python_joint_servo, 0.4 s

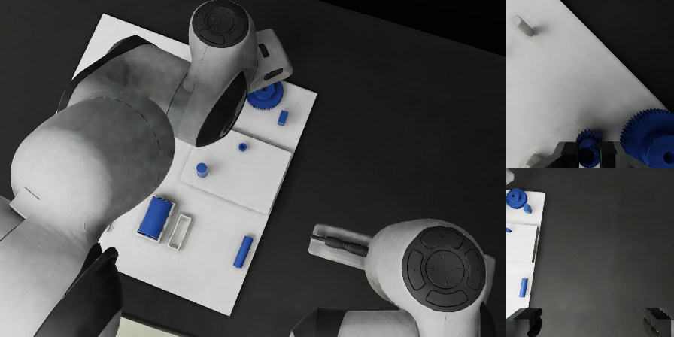R joints 23 -23 -15 -159 -11 143 62, 388 -194 243, 12 0 -99, 0 -100 0, 77. L joints -23 40 7 -109 -9 148 -5, 597 79 35, -1 -1 -100, 64 -77 0, 14. Camera 268 -56 1109, 21 6 -98, 28 -96 0
right.servo_j([0.396, -0.394, -0.265, -2.770, -0.194, 2.494, 1.077])
right.gripper.move(0.077)
left.servo_j([-0.407, 0.702, 0.124, -1.905, -0.164, 2.589, -0.081])
left.gripper.move(0.014)

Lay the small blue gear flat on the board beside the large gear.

right.gripper.move(0.078)
left.servo_j([-0.407, 0.702, 0.122, -1.910, -0.151, 2.598, -0.095])
left.gripper.move(0.000)
